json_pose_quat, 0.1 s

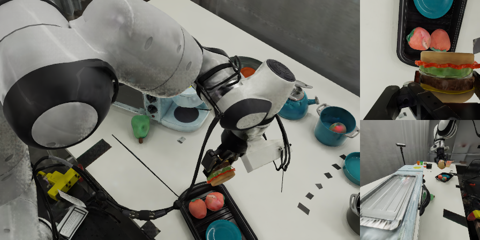R 443 -124 172, -28 15 -95, -93 19 31, 68. Camera 29 -393 982, 45 44 -78, 70 -72 0
{"arm": {"position": [0.443, -0.124, 0.172], "rotation": [0.062, 0.618, -0.769, -0.148], "gripper": 0.068}}

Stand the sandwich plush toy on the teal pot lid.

{"arm": {"position": [0.431, -0.136, 0.188], "rotation": [-0.057, 0.618, -0.758, -0.203], "gripper": 0.028}}
